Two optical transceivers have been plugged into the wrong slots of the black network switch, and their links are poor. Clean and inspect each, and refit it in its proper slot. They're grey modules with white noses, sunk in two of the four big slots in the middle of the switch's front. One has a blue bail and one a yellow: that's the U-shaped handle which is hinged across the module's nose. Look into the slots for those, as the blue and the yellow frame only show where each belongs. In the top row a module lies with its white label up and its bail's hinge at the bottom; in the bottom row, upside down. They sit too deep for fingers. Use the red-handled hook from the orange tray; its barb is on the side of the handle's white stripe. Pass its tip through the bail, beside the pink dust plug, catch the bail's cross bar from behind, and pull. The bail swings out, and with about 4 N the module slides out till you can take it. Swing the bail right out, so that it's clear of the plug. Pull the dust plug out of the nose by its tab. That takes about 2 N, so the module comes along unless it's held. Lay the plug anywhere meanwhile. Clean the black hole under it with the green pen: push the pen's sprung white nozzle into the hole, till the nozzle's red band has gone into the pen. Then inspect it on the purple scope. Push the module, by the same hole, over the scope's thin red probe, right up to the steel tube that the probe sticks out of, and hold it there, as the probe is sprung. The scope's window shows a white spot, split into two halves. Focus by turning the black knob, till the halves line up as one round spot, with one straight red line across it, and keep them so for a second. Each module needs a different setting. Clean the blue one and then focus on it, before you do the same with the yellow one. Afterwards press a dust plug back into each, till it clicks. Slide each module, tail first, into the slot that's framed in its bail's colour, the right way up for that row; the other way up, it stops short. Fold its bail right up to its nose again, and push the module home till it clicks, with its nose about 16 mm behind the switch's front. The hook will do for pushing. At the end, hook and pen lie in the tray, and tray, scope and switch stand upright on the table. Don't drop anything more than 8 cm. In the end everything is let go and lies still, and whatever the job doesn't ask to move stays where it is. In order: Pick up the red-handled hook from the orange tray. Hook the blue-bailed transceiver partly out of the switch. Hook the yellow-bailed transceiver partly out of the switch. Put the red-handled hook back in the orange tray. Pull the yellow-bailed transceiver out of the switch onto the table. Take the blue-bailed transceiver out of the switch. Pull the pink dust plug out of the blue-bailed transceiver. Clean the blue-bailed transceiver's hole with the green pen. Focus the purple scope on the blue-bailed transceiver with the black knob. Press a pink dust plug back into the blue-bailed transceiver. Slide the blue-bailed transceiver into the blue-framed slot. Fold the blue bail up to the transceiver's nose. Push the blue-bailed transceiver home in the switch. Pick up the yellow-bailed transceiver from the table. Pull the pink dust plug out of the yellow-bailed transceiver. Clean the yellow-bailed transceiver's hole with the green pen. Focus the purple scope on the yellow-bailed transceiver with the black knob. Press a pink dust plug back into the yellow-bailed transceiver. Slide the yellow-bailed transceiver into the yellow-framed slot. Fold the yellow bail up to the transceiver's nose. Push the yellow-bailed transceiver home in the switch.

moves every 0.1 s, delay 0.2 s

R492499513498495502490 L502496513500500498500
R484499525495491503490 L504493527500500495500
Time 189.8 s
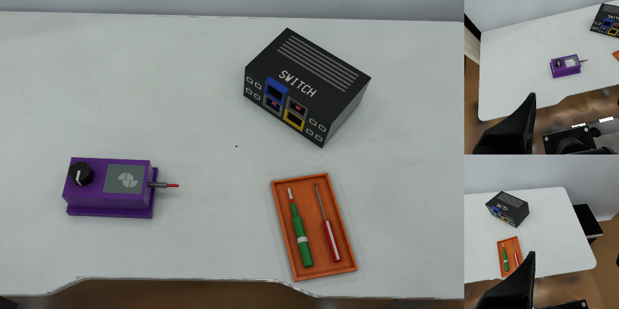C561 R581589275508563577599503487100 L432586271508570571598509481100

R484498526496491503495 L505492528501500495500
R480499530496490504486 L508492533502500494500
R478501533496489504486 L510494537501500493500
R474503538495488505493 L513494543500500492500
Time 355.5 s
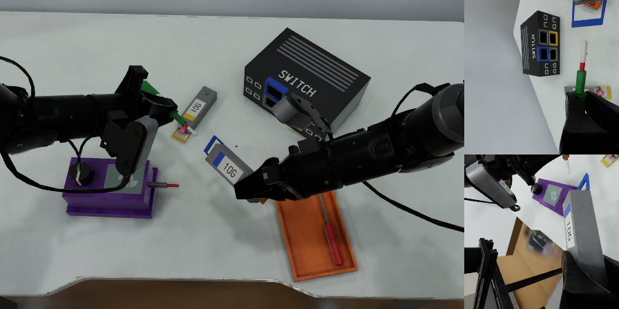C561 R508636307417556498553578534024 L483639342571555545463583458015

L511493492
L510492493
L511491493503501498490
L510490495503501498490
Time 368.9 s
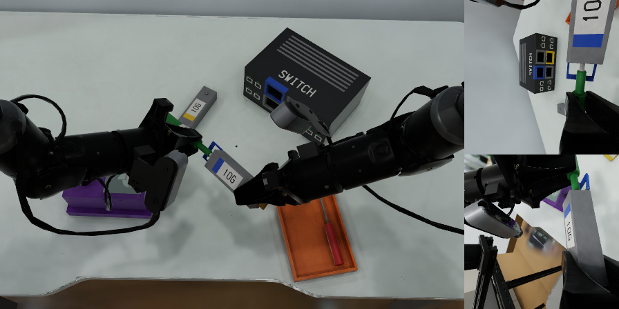C561 R508636305418557496552578534024 L492640330570554546467582453015

R499498502 L504497499
R499498502 L504497499
R499498502 L504497499
R499499502 L504497499
R499499502 L503497499
R499498502 L503497499
R499498502 L503497500
R499499503 L503497499
R499499502 L503497499
R499498502 L503498499
R499498503 L503497499
R499498503 L503497500
R499498503 L503497500
R499498503 L503497499
R502498501 L496499507
R505497499501502501490 L490500512
R506497498 L488501514
R506498497 L485502517
R506500497 L485504518499497500490
R506500497 L483506518498496501490
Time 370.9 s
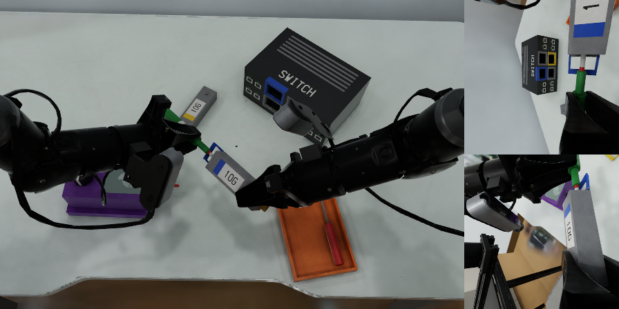C561 R509635305417556497551578535024 L491639331573553544467583456015

R506501496 L482508517498495501490
R506501494 L479509518497494502490
R506502494 L479510517497493502490
R507502493 L480510516497493502490
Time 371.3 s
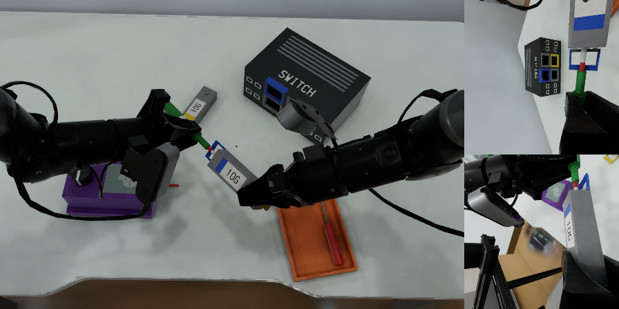C561 R509635305417555498551578535024 L491638332576551541466584458015

R509502491 L480510515498492503490
R509501491 L481510514498493503490
R507501493 L482510513498493503490
R505501495 L482510514498493503490
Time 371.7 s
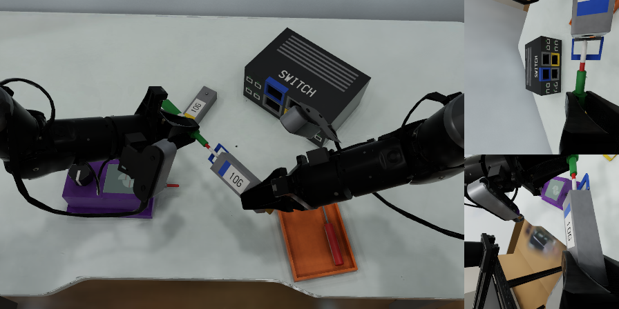C561 R511635303417556498552578535024 L491638333576551541467584457015

R504501495 L482510514498493503490
R504501496 L482510514498493503490
R504501496 L482510513498493503490
R504501496 L482510513498493503490
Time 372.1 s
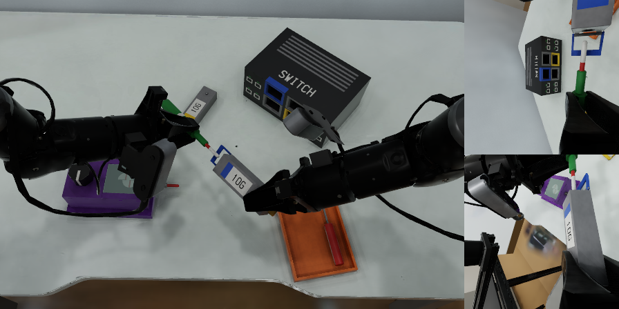C561 R511635303417556498552578535024 L491638333576551541467584457015

R504501496 L484509511498494503490
R503501496 L486508510498494503490
R503501496 L487508509498494503490
R503501495 L487508509498495503490
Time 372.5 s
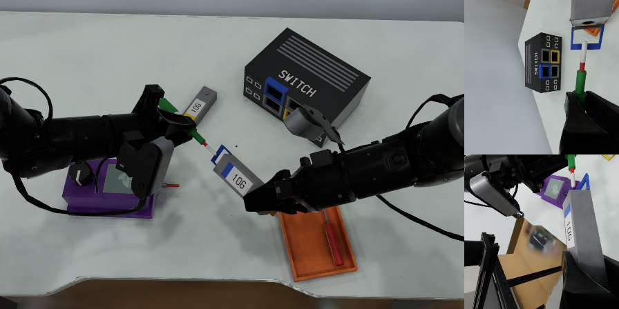C561 R511635303417555499552578535024 L489638334575551542467584457015

R503501495 L487508509498495503490
R503501495 L487509508498495503490
R503501496 L487509508498495503490
R503501496 L487509508498495503490
R503501497 L487508508498495503490
R503501497 L487508508498495503490
R503501497 L489507507498495502490
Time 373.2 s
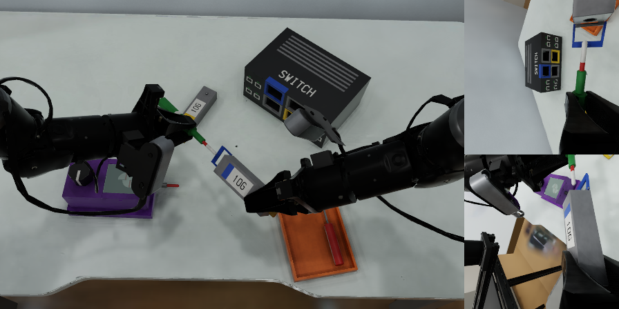C561 R511635303417556498552578534024 L489638334575551542467584457015

R502501497 L490507507498495502490
R502501497 L491506506498496502490
R502501498 L491506506498496502490
R502500498 L491506506498496502490
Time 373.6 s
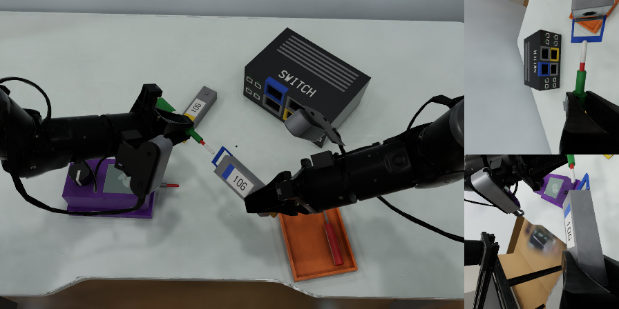C561 R511635302417556498552578534024 L488639335574551543468584456015

R502500498 L491506506498496502490
R502501498 L491506506498496502490
R502501497 L491506506498496502490
R502501497 L493505505499497502490
R502501497 L495503503
R502501497 L497501501
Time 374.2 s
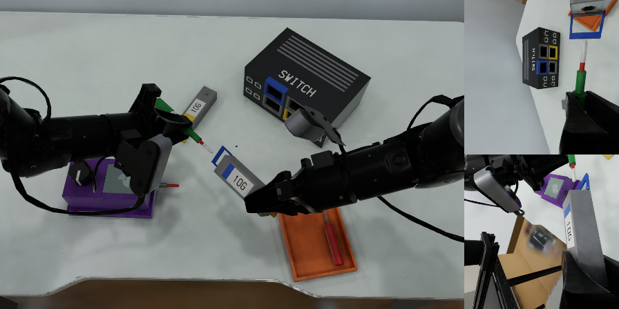C561 R511635302417556498552578535024 L487640336572553544468583454015

R502501498 L499501501
R502501498
hold
hold
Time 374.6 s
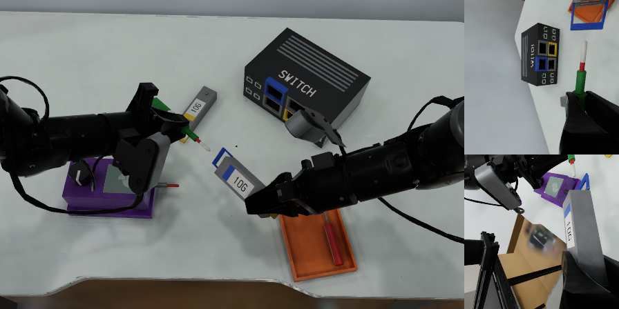C561 R512635302417556498552578534024 L486640336572553544468583454015

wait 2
L496505508497498500490
L493509517493495501490
R504500513506500499490 L499515520487491500490
R507500526511500498490 L506518517483488500490
R510499538517500496490 L511519512482486500490
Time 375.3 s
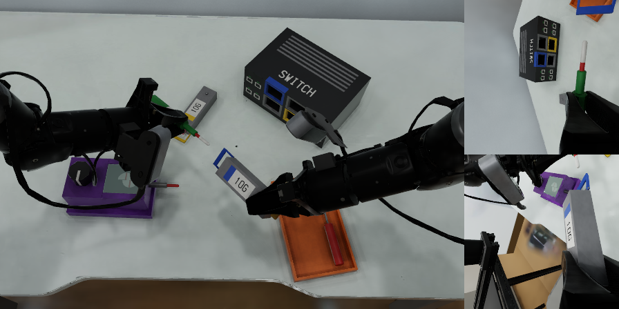C561 R512635302417556499552578534024 L485643341569556546470580448015

R513499546520500495490 L514517509483486500490
R512501539517500495490 L511513506487489500490
R514500539517500494490 L511511506487488499490
R515500540517500493490 L511511507487487499490
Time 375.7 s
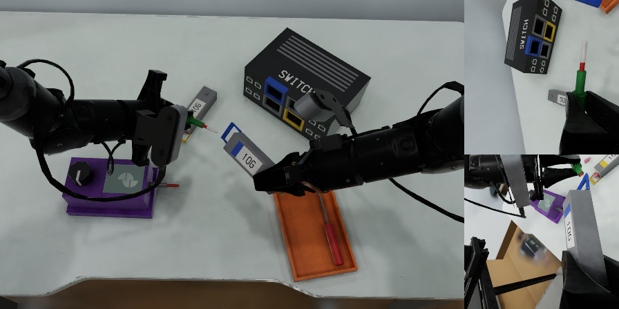C561 R516634314418557509554570547024 L488649345562565545478568430015

R515500537516501493490 L511509506489489499490
R517499539516501493490 L512509505489488499490
R519497540517501492490 L512509504488487498490
R518497538516501493490 L512508503489488498490
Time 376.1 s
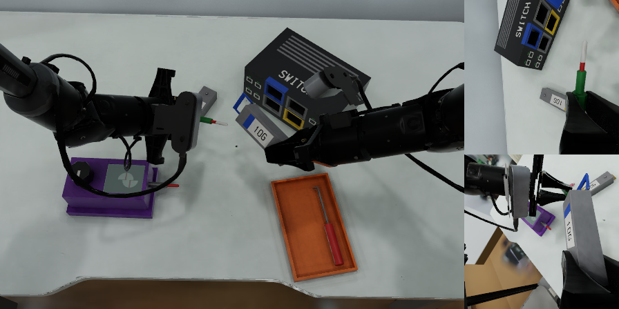C561 R520634324421559518557559557024 L490652348556570544488559421015

R520496539516502492490 L512508503489487498490
R522495540516502491490 L513508503489486499490
R521495538515502491490 L513507502490487499490
R524494539515502491490 L513506501490487498490
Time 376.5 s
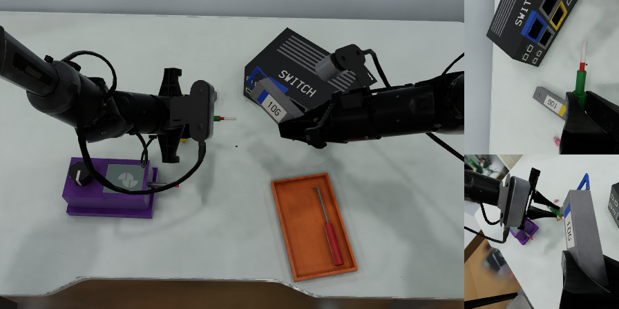C561 R526632335425560529561545565024 L493655350550575543501550413015

R525492540516502490490 L514506501490486498490
R524492537515502491490 L513506500491487498490
R527492537515502490490 L514505499491487498490
R529491538515502489490 L514505498490486498490
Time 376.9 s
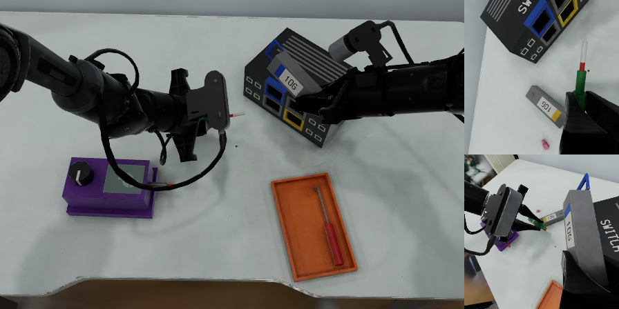C561 R533630346430560539565529570024 L497658351544579542515540410015

R528491536514503489490 L514504498491486498490
R530490536514503489490 L516505497490484498490
R531489536514503489490 L518505496489482498490
R523491527510503492490 L520505494488480497490
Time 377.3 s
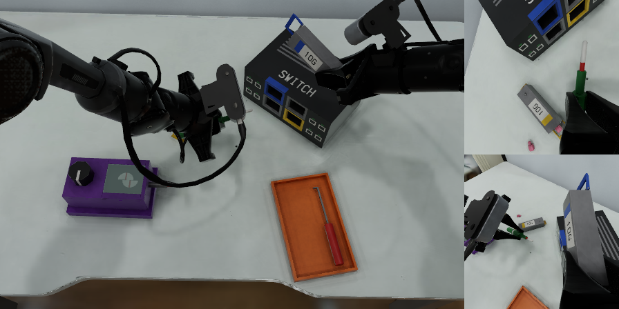C561 R541628355437560548567513573024 L500659351538583541530531410015

R515496517506502494490 L520505492488479497490
R507499509502502496490 L520505490488478497490
R504499507501502497490 L520505489488478497490
R504499507 L521504487489478497490
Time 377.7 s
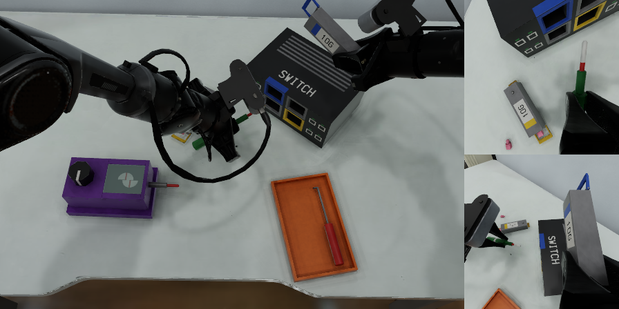C561 R546626360440560554568503573024 L506662349531587538551519416015

R503499507 L521503486489478498490
R503499507 L521502484490478498490
R503498507 L521502482490479498490
R503498507 L521501479490478498490
